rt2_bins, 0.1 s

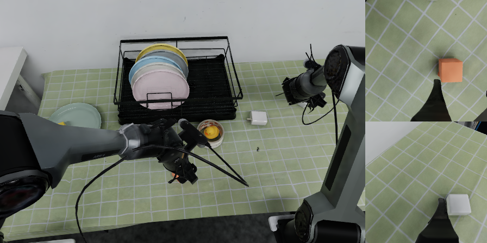R 428 -505 81, 45 -62 -65, -80 -60 1, 58. L 201 -44 90, 10 -13 -99, -80 -60 0, 56. Camera -30 -23 702, 52 -6 -85, -10 -99 1

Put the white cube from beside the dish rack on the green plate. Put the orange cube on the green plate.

0 132 122 118 128 128 129 106 129 127 115 128 128 130 109
